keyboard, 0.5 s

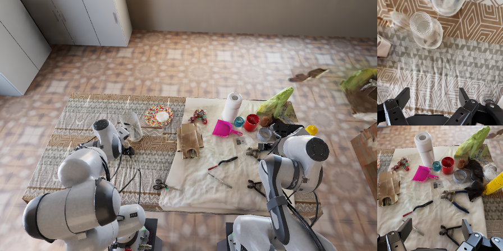R 382 844 429, 2 88 47, 100 2 -7, 88. L -366 1091 487, 2 100 1, 100 -2 8, 88. Camera 1229, 1 84 54, 100 -1 0

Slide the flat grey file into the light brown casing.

L> a14 r3 s1 x1
